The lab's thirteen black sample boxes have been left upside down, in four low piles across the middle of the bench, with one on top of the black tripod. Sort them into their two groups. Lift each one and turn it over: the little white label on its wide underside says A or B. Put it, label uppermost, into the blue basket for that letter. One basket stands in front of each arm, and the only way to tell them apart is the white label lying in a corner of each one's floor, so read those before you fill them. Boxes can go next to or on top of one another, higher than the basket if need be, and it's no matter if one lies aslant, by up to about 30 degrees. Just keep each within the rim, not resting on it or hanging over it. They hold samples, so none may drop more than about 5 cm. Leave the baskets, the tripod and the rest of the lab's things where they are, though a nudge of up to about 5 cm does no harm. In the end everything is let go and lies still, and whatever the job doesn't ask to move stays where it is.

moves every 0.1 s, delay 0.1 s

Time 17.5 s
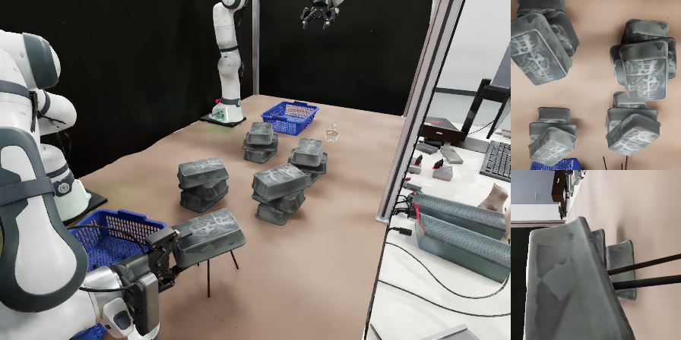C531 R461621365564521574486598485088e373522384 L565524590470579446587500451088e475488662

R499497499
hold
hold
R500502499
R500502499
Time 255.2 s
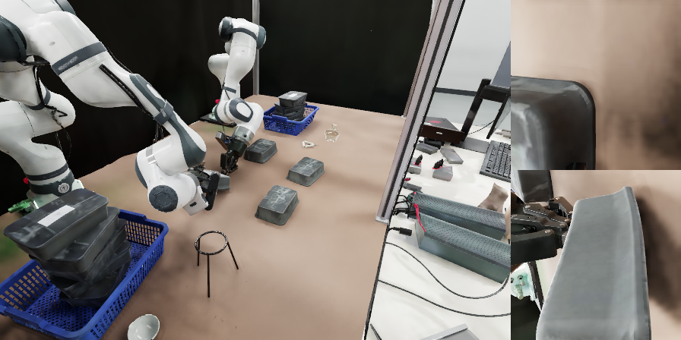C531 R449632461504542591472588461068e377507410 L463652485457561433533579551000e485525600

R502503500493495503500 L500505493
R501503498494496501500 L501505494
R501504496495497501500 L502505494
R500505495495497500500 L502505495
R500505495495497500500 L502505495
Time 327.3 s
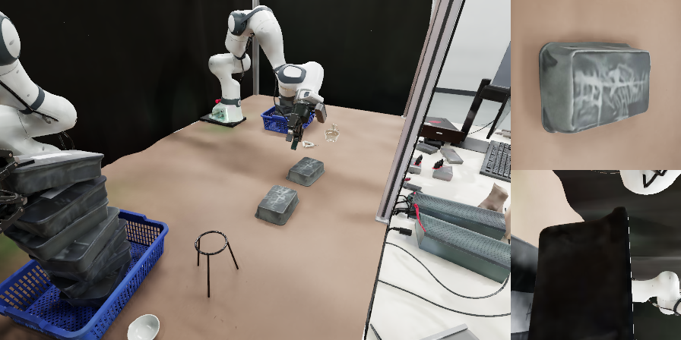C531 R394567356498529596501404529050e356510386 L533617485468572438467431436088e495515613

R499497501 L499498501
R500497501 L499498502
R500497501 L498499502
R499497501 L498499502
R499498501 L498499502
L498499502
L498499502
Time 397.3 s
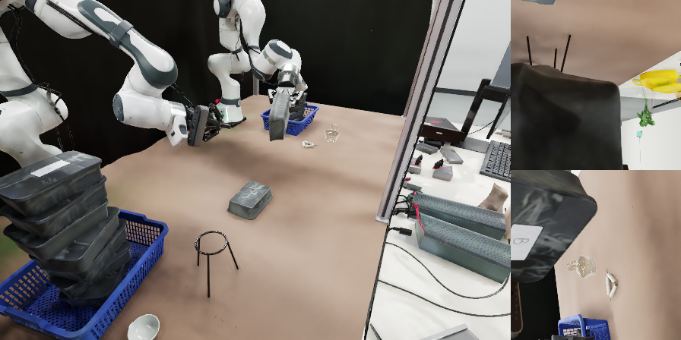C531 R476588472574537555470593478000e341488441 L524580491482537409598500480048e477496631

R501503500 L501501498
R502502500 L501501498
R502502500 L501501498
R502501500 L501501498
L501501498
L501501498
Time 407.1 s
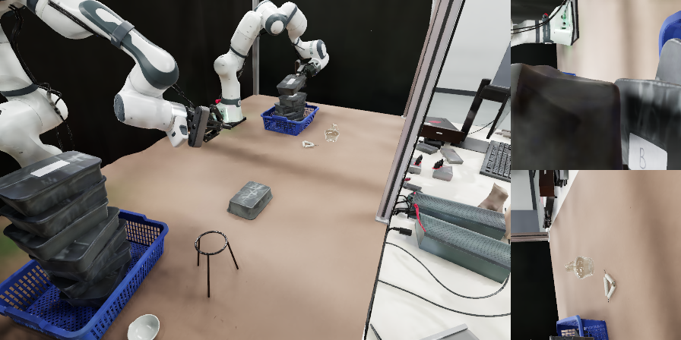C531 R476589472574538555469593478000e342488441 L559595654440529426519596522048e519509659

L502509502513500491519
L504508505514500489514
L507505509515499489500
L509503512515498489500
L513495516510498492500
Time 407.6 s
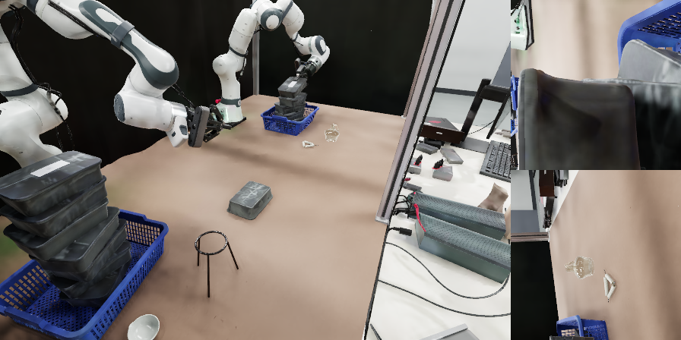C531 R476589472574538555469593478000e342488441 L561598656443548433531588537067e514504658

L515488519506498495500
L517480522504498498500
L520475524503499500500
L518457521
L516442518
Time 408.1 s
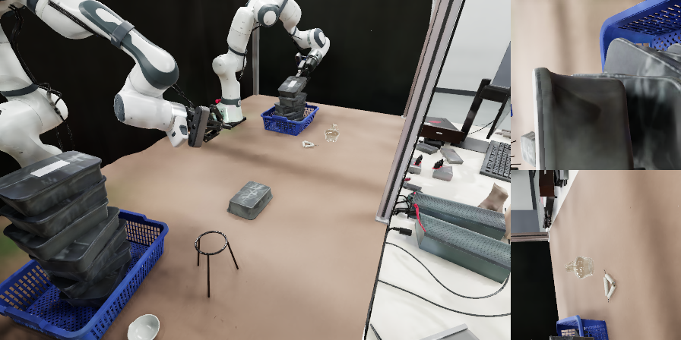C531 R476589472574538555469593478000e342488441 L565589662447553433535585540067e508500660

L509441499503499501500
L503445481504498501500
L496466466503498500500
L490484457502498500500
L487501455502498500500
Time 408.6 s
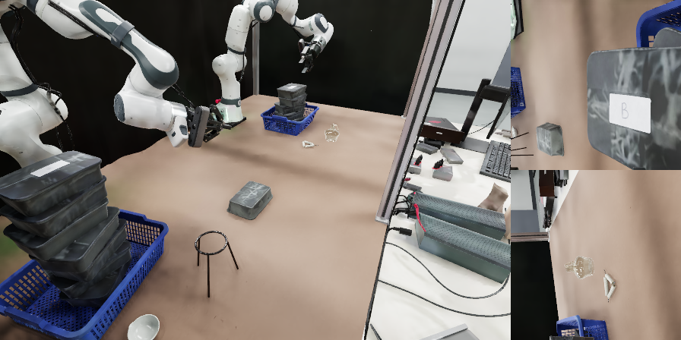C531 R476589472574538555469593478000e342488441 L566573655448554434534584542067e502497662

L486510455502497500500
L486512456502496500500
L487510457502496500500
L487508457501495499500
L488506456501495499500
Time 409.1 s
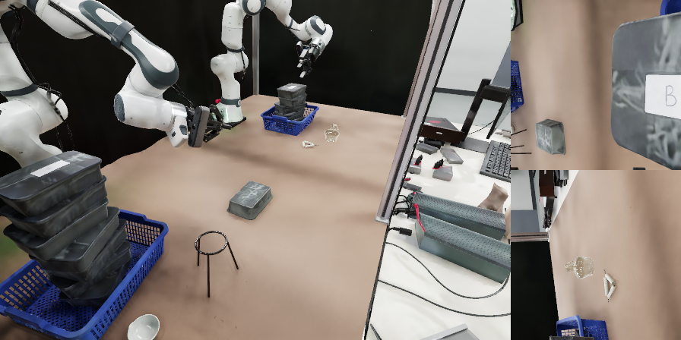C531 R476589472574538555469593478000e342488441 L561578638449555434533583544067e491492664

L489505456500495499500
L490504455500495499500
L491504454500495499500
L493504454500494499500
L494504452500493499500
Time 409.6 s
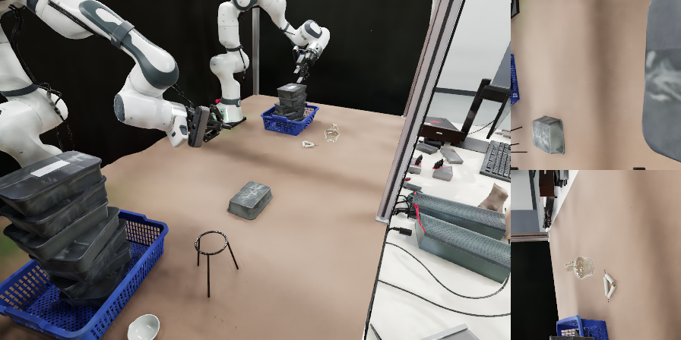C531 R476589472574538555469593478000e342488441 L554583620451557434533582546067e483489669

L495503451499493499500
L495503452499493500500
L496503452499493500500
L497503452499492500500
L497503453499492500500
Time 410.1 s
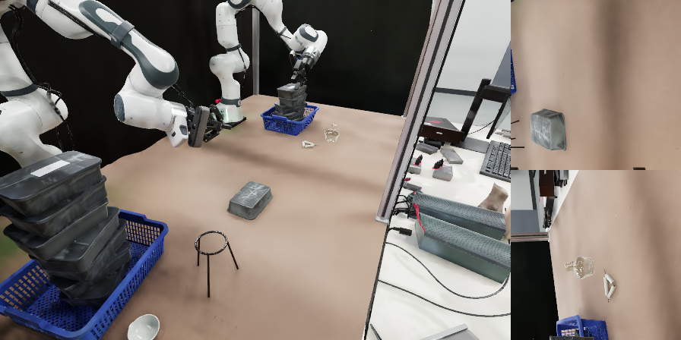C531 R476589472574538555469593478000e342488441 L549587603453558433532581548067e479488670

L497503453499493500500
L497503453499493500500
L497504454499493500500
L498504453499492500500
L497505452499492500500
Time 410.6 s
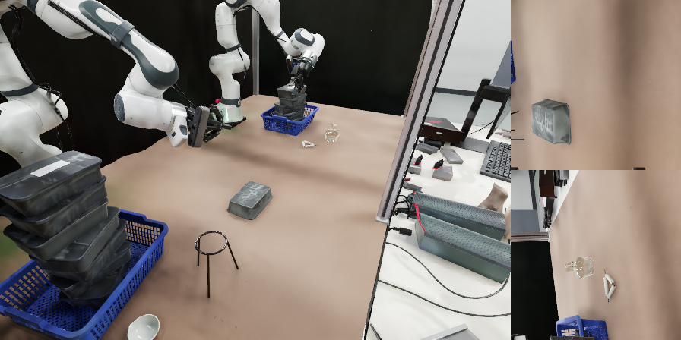C531 R476589472574538555469593478000e342488441 L544590586456559432532581549067e478488669

L498504453499493500500
L498505453500493501500
L499506453500493501500
L500508453500493501500
L501510452500493501500
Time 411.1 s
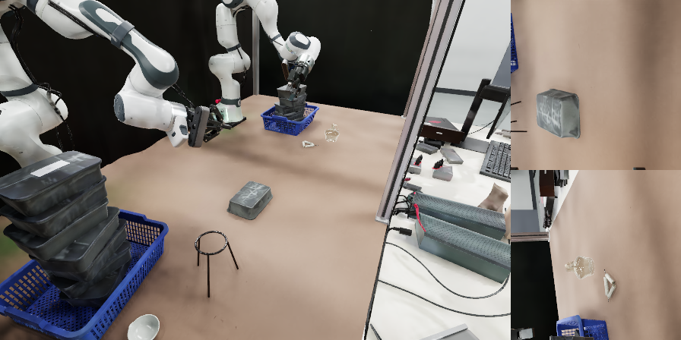C531 R476589472574538555469593478000e342488441 L538592569459558430530581550067e477488665

L502513451501493501500
L503516451501493501500
L503518450502493501500
L504518448502494501500
L505517448502494501500
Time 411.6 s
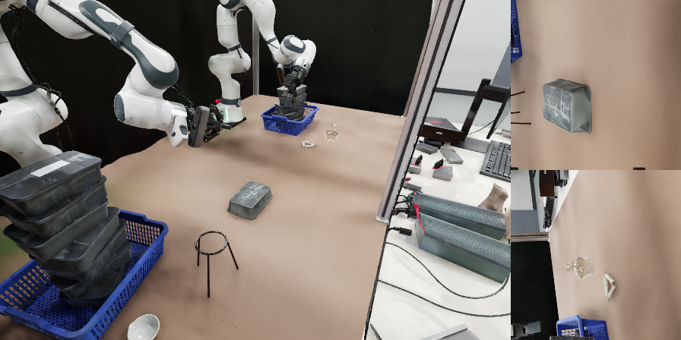C531 R476589472574538555469593478000e342488441 L532595554462559429529581551067e478488659

L506516446501494501500
L507517444501494501500
L507517445501494501500
L506518444502494501500
L506518443502493501500
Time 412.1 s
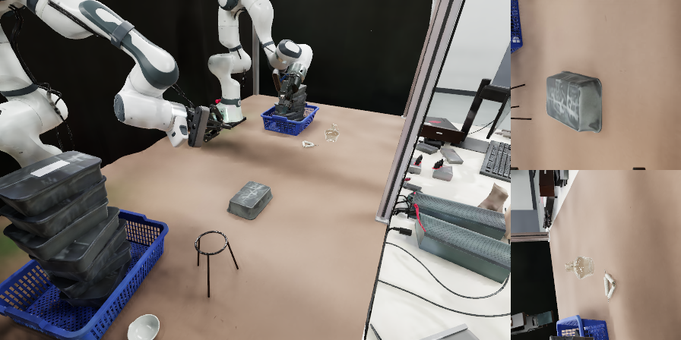C531 R476589472574538555469593478000e342488441 L528598537464560428528580553067e479490650

L506518443501493501500
L505519442501493501500
L505520443501494501500
L506519445501494501500
L509517456501495502500
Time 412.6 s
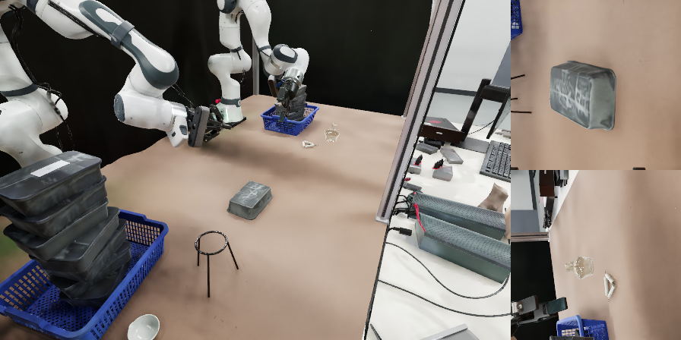C531 R476589472574538555469593478000e342488441 L523602521467561428527579555067e480493640

L509516460500495502500
L510515464500494502500
L510514466500494502500
L509513469500495501500
L509513471500495501500
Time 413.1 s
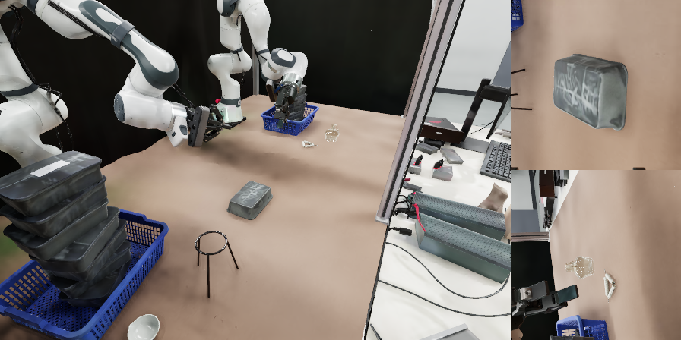C531 R476589472574538555469593478000e342488441 L522604513468561428526579555067e480495634

L510512474500495502500
L510512476500495502500
L511512477500495502500
L511512477500495502500
L510512477500495502500
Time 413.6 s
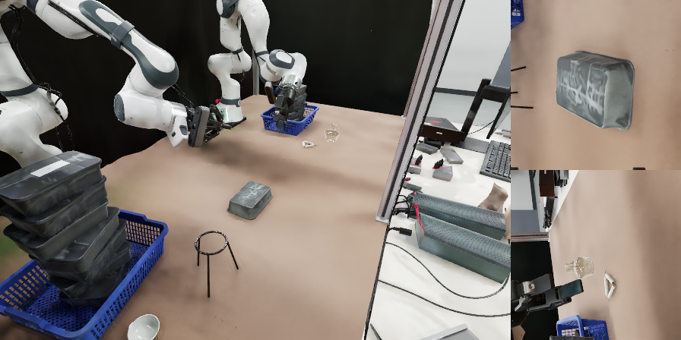C531 R476589472574538555469593478000e342488441 L521604509469561427526579556067e480496632

L511512480500495502500
L511512482500495502500
L512511485500496502500
L512510486500496502500
L512510487500496502500
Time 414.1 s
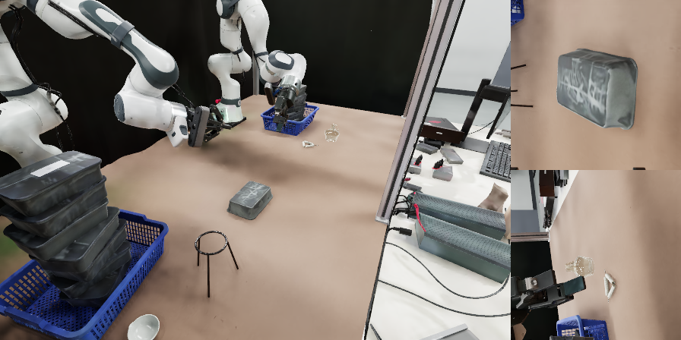C531 R476589472574538555469593478000e342488441 L521605507469561427525579556067e481497630

L511510487500496502500
L510511489500497501500
L508510492
L505506495
L503502499
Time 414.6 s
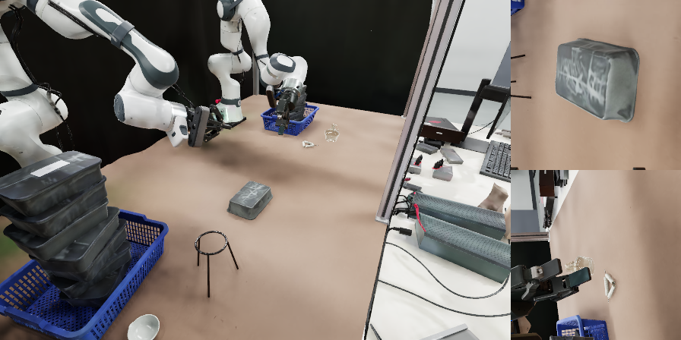C531 R476589472574538555469593478000e342488441 L523608504470561427523579557067e481499627

L501498501
L500496503
L499496503
L499496503
L498496503
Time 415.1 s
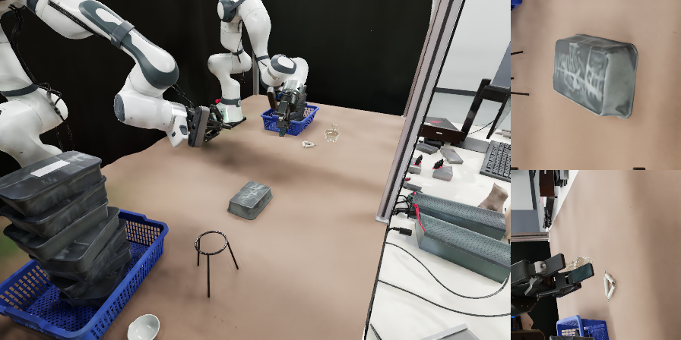C531 R476589472574538555469593478000e342488441 L524608503471561426522579557067e482500626

L498496503
L498496503
L498497503
L497498503
L497499504
L497500504
L498501503
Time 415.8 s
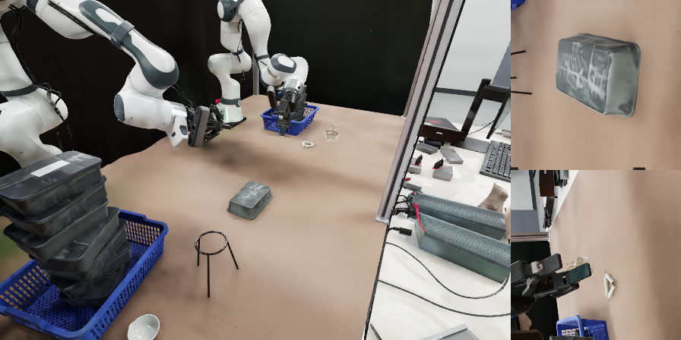C531 R476589472574538555469593478000e342488441 L524607504471561426522579557067e482500626

L498501502
hold
hold
hold
hold
R499509495504504505540 L497505495501501500460
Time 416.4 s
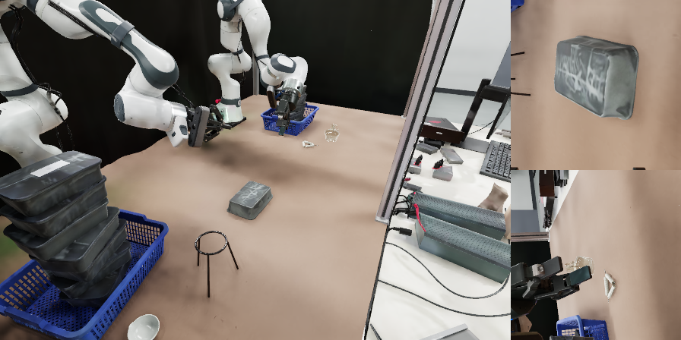C531 R476589472574538555469593479001e342488441 L524608504471561426522579557067e482499627

R499518490509508510540 L495511490501501500460
R499526485513511514540 L493516486502502499460
R501532483515513516540 L493522483503502499460
R504536482516514517540 L495527480504502498465
R506538482516515517540 L498529477504502497474
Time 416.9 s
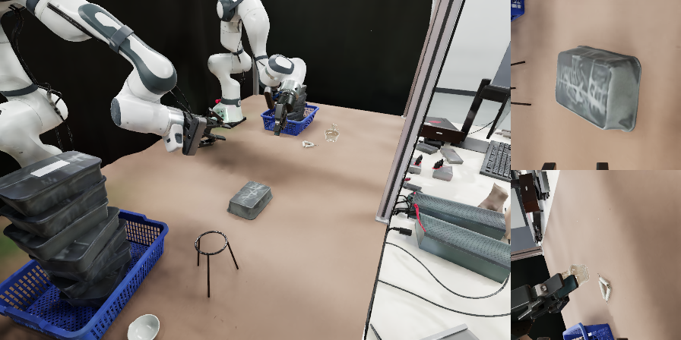C531 R474595468574541553454588497053e343488440 L519610503468561428523579557015e481500625

R507538482516516517535 L499531474504502497485
R508538482516517517522 L499531474504502497500
R508537481516518517509 L499531474504502497500
R509537480516518516500 L499531474504502497500
R510536480516518516500 L499530474505502497500
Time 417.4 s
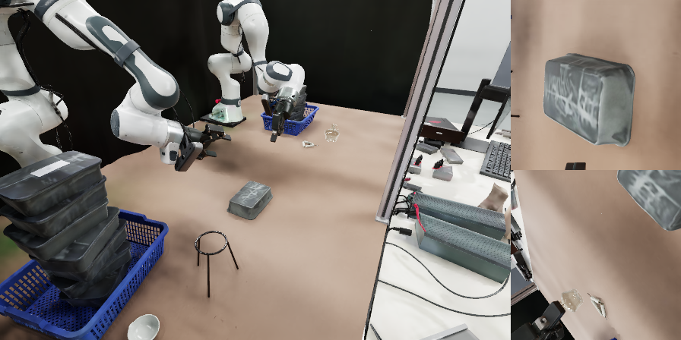C531 R473606462574546550437574524088e350489438 L516617497467563430526577558000e482504619

R511537479515519516500 L498530474505502497500
R511537479515519516500 L498531475505502497500
R512537479515519515500 L498531476506501497500
R513537480516519515500 L498532476506501497500
R513538479516520515500 L497531476506501497500
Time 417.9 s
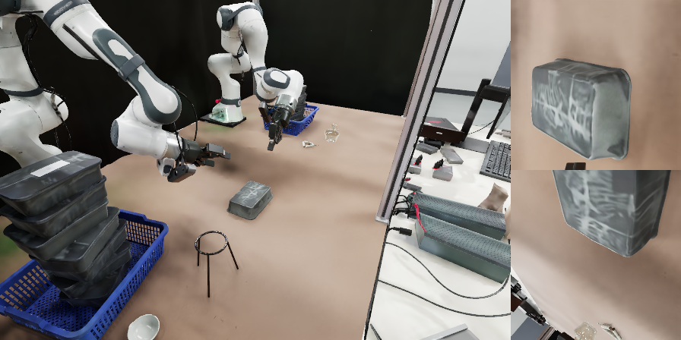C531 R472617456574550545432553550088e357491436 L513623491466566433529575559000e482510613

R512538479516520515500 L497531476506501497500
R512539479515520515500 L497531476506501498500
R511539479515520515500 L497532476506501498500
R511539479515521515500 L497532476505502497500
R511530484511516511500 L500527480505501497500
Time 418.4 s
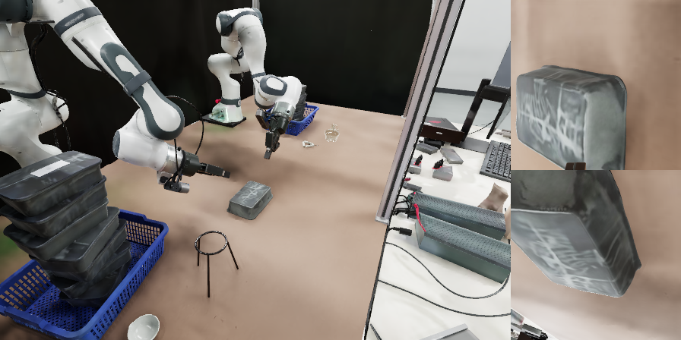C531 R472629449573555540439526575088e365494433 L509631485465568436532573560000e482515607

R511529485510515510500 L500526481505501498500
R511527486509514509500 L500524482505500498500
R510526486509514509500 L500523483504500498500
R509522489506511507500 L501521486504500498500
R509521490505510506500 L501520487504500498500e493520483
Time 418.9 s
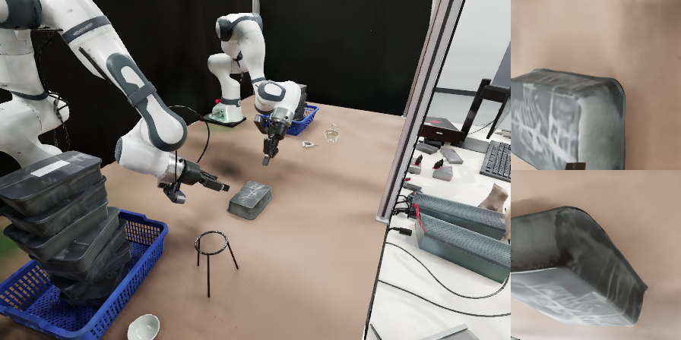C531 R472634446572558538447511584088e370497431 L508634482465570437534572561000e481519604

R509520490505510505500 L502520488504500498500e492519484
R508519490505510505500 L502519488504500498500
R508520490505509506500 L501519488504500498500
R508520490504509506500 L500518488504500499500
R508520490504509506500 L501518488504500499500
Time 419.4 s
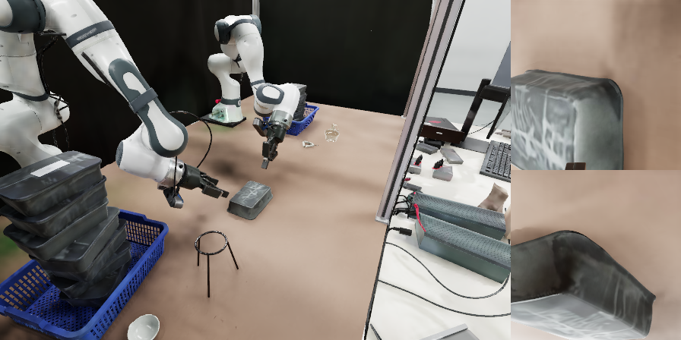C531 R472638444572559536453503588088e372498430 L507637480465571438535571562000e480521602

R508518492503508504500 L502517490504500499500
R508515494502506503500 L503516491503500499500
R508513495501505502500 L503515493503500499500
R508511496501504502500 L503514494503500499500
R508510496500504502500 L503513494503500499500
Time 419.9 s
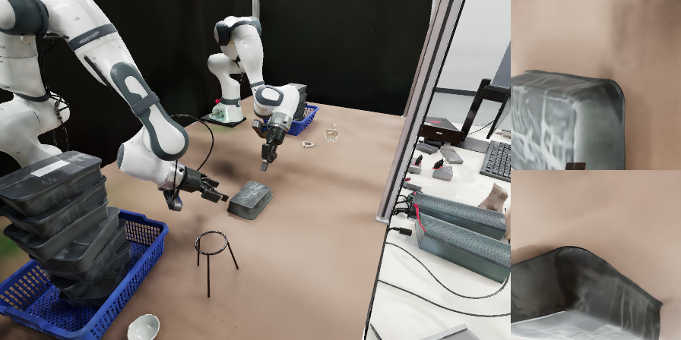C531 R473639443572560535456500590088e374499429 L507638479465571439535570562000e480523600

R508510496500504502500 L503513494503500499500
R506510497500503502500 L503512495503500499500
R504508500 L502509496
R502506501 L501505498
R501502500
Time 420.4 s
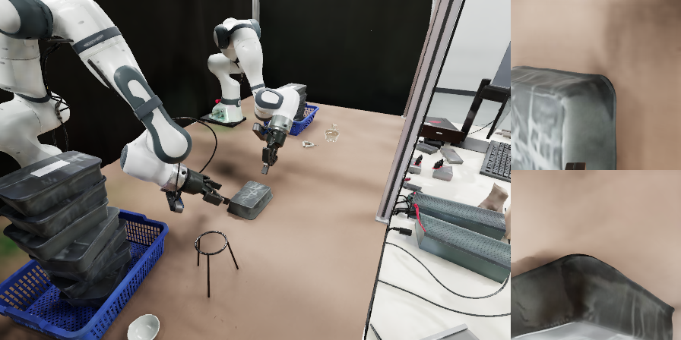C531 R475642442572561533459498591088e376501428 L508642477467573440536568564000e479526598

L500498501
R499497499 L500497502
R499497500 L499497502
R498497500 L499497502
R498497500 L499498502
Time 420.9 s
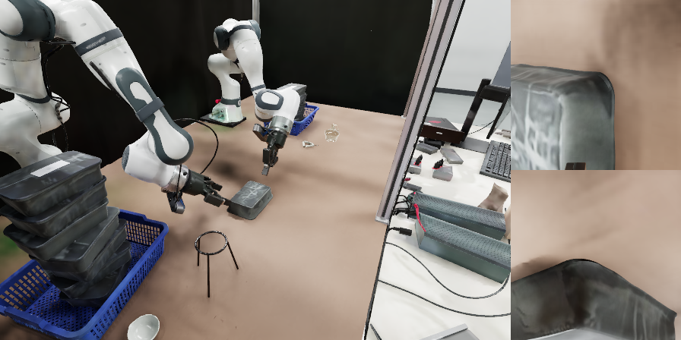C531 R475643442572561533459499591088e377501428 L508642477466573441536568564000e479527598

R498497500 L499498502
R498497500 L499498502
R498497500 L499498502
R498497500 L499498502
R503508502 L497508499
R506517504 L496516497
R509524506 L495523495
R510526507 L496524495
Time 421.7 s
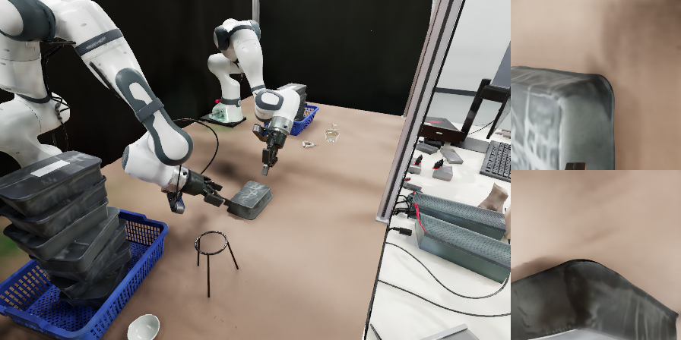C531 R475643442572561532459500591088e378502428 L507643477466573441536568564000e479527598

R512528508 L498525492
R513528507 L500522488
R512526506 L501520486
R511523505 L502518485497499499500
R511521504 L502517486497499499500
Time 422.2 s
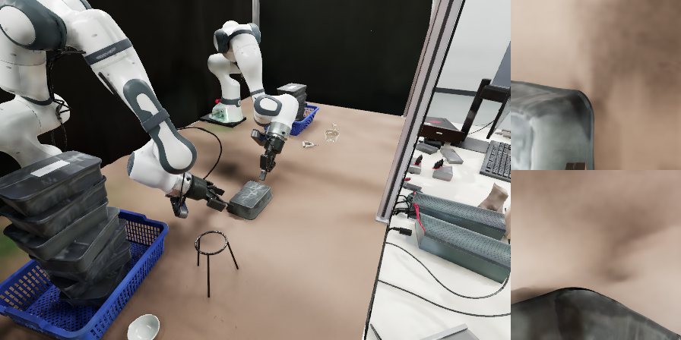C531 R477650444572561532459500591088e383506426 L505649477465574443536567565000e479531596

R510519503 L502517486497498499500
R510519503 L503516486497498499500
R509519503 L503516487497498499500
R508516502 L504513487497498499500
R507514501 L504510488497498499500
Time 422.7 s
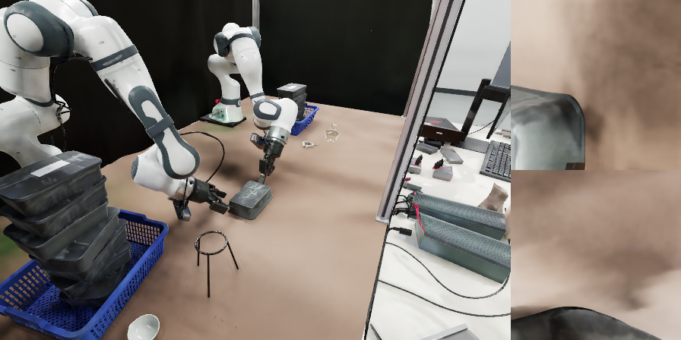C531 R478653444572561533459499591088e385508426 L504652476464575444537567565000e479533594

R506512501 L504508489496498499500
R506510501 L504507490496497499500
R505510501 L504506491497497499500
R504509501 L505506491497498499500
R503508501 L504506492497499499500
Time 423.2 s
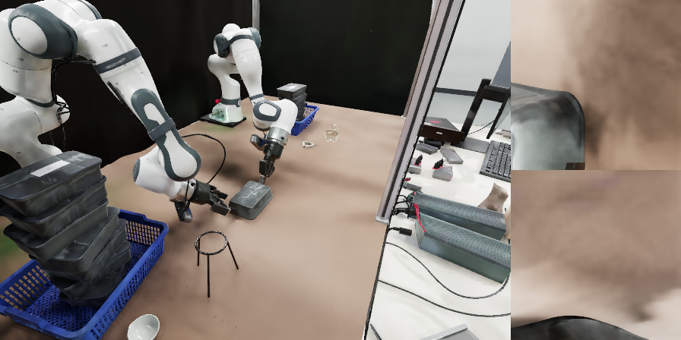C531 R479655445572561533459499591088e387510426 L504653475465574442536567565000e480535594

R502505500 L503505494
L503503496
L501501498
R500497499
R499497500 L499498500
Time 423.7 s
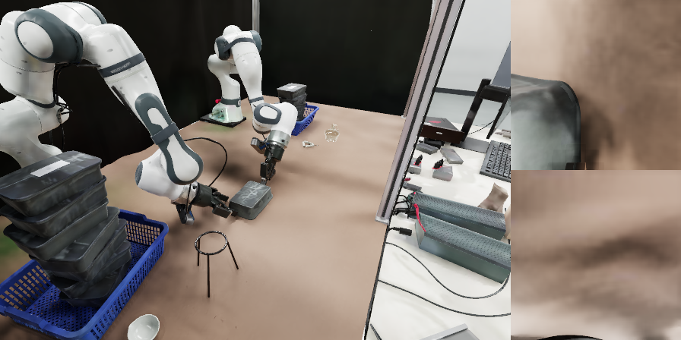C531 R480657445572561533459499591088e389511426 L505655473466573441536568564000e480537593

R499497500 L499498501
R498497500 L499499502
R499497500 L499499502
R498497500 L499499502
R498497500 L499499502
R498497500 L499499502
R498497500 L499499502
R501497504 L498499500
R503497509 L497499498
R506497513 L496499496
R508498517 L495499494
R509499519 L495499492
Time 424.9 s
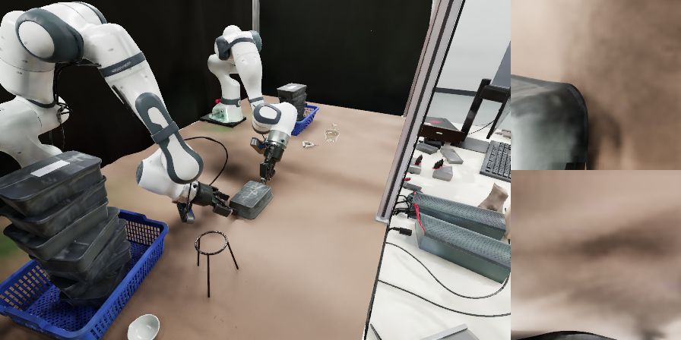C531 R481656446573561533460499591088e389511427 L505655473466573440536569563000e480537593

R510499520 L494499490
R510499519 L494499490
R509499519 L493499490
R509499519500497499500 L493499490
R508500519500497499500 L492499490
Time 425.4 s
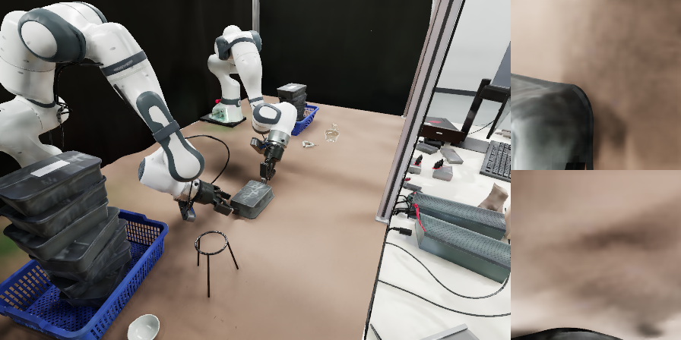C531 R481656446573561530462500592088e389511428 L505655473467573440536568563000e480537593

R509496522497495499500 L493499491
R510493525494494498500 L493499492
R511489527491492497500 L493499493
R511485530489490495500 L493500493
R511482531487488493500 L492500494
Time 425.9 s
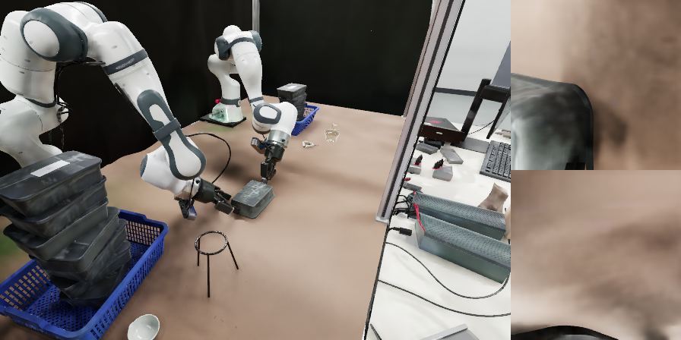C531 R482655446572564526459510590088e388511430 L506654473467573440536568564000e480537593

R511479532486486491500 L491500495
R511479534486484490500 L490500495
R509479536485483489500 L488500495
R508481537484483490500e492493527 L487500495e491503497
R506483539483482491500e492493529 L486500496e491502497
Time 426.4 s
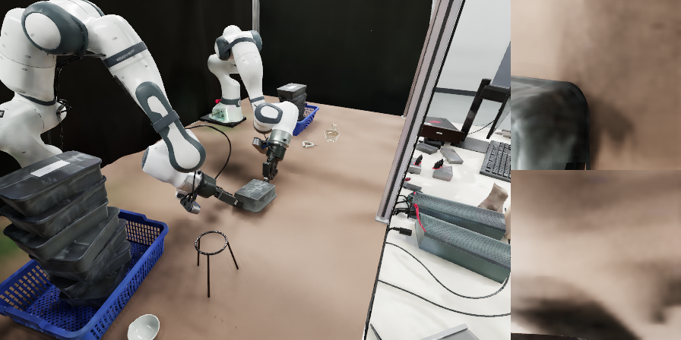C531 R485650446575563521450533580088e386508435 L509655473469574440536567564000e480537593

R505485540483481491500 L484499495
R504487540483481492500 L482499494500502503500
R503491539484480493500 L480498493499502503500
R502495539484479493500 L479497493499502504500
R501499537484477493500 L479496492499502504500
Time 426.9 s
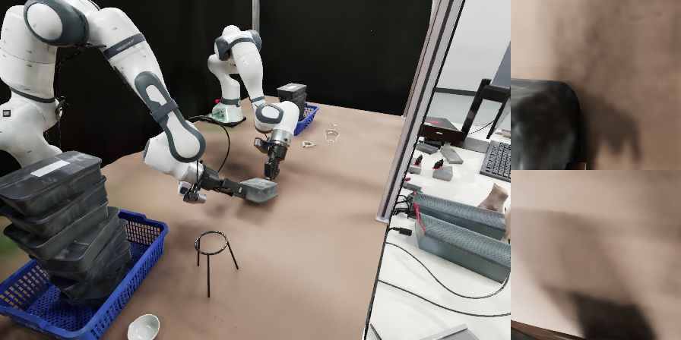C531 R488644448578560519443555561088e384506441 L510656475470575441537566565000e480537593

R500502536484476493500 L478495491499502504500
R500504535485475492500e503504517 L478494491498502504500
R499505535486473492500e504505516 L478494491498502504500
R498507535487472491500 L478493490498503504500
R496510534487472491500 L478492489498503503500
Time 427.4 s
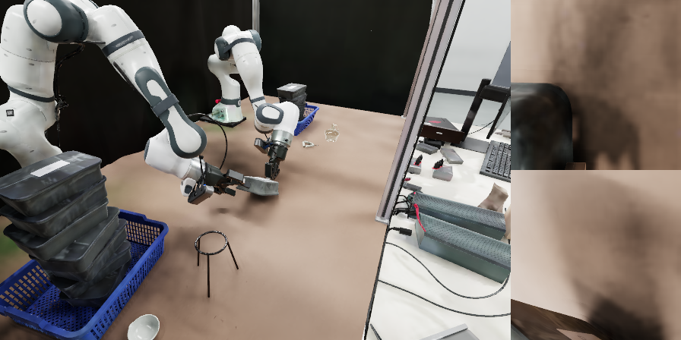C531 R491640449580556523440570538088e383505442 L511657476470575441536566566000e480537593

R494512532488471491500 L478491489498503503500
R493515530488470492500 L478491489498503503500
R492517528489471492500 L478491489498503503500
R492521525489472492500 L478491489498503503500
R491524521490473492500 L478491489498503503500
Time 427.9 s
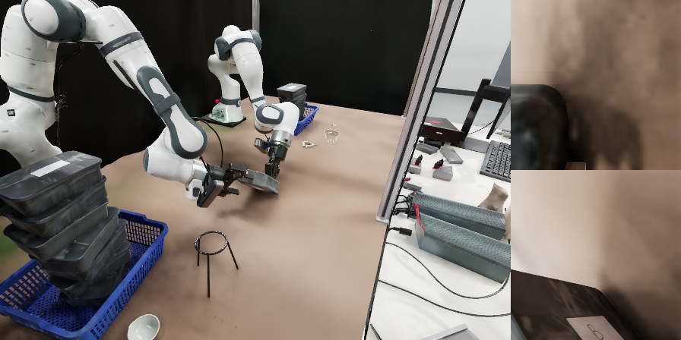C531 R493636452580547537446584511088e383506442 L511657476470575441536566566000e480537593

R491528516491474492500 L478491489498503503500
R490531512492474492500 L479491489498503503500
R490533508492475492500 L480491490498503503500
R491533505492475493500 L482491490498503503500
R493533503491475493500 L484491491498502503500
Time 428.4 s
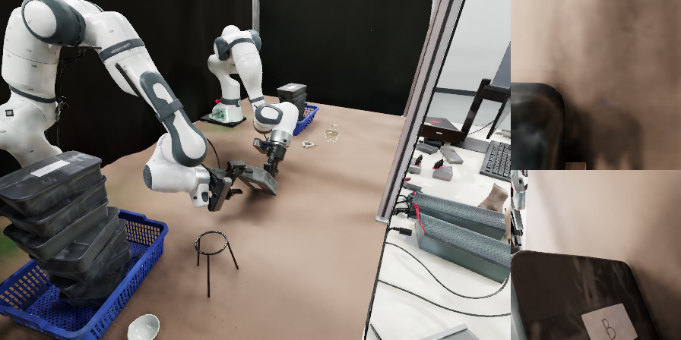C531 R493633453576536554462592490088e386508439 L508657476469575442536566566000e479537593

R494531501490475494500 L488491492498502503500
R495530499490475494500 L492491494498501502500
R494529497490477495500 L498491497
R495527495491480496500 L502492501
R494526494492483497500 L505492503
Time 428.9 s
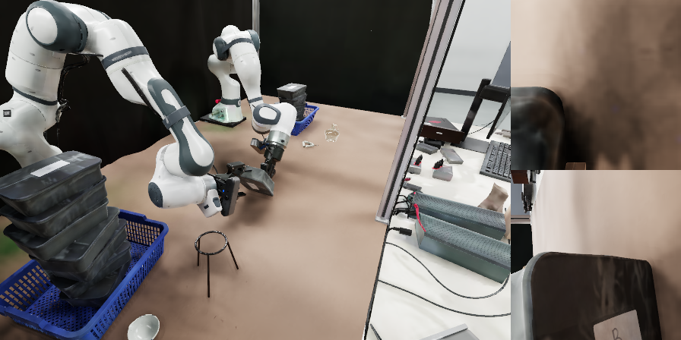C531 R494633451564532570481594473088e391512435 L506656475467574441536567565000e478537593

R494525493494486499500 L507492505
R493523492496489500500 L509493508
R493522491497490501500 L512493510
R493520489497491500500 L514493513
R494517488498493501500 L515496515
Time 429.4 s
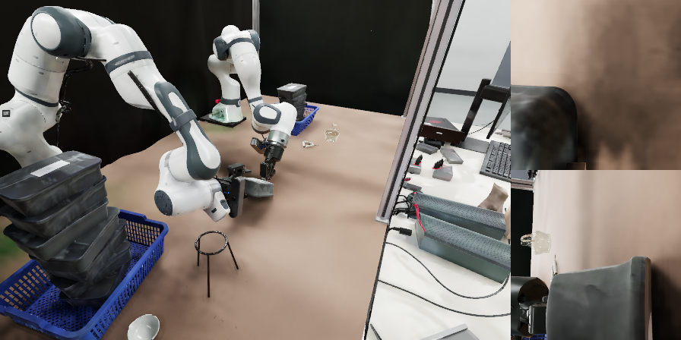C531 R494634451558533574488594468088e393515434 L506655474467573440536569563000e479536593

R494514488498495501500 L514499516
R494513489499496502500 L512501516
R493513491499496502500 L511502516
R493513491499496503500 L510502516
R493513491499497503500 L509502515
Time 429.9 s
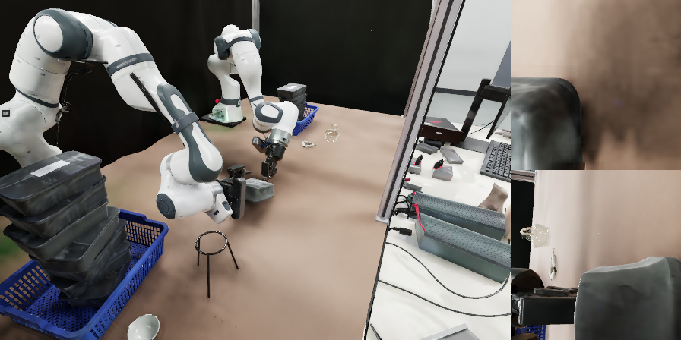C531 R494635450557533575490594467088e394516433 L508654475467573440536569563000e479536593

R495511491500498502500 L506500511
R498508494 L502499506
R499505498 L499499502
hold
R501499502 L498501499
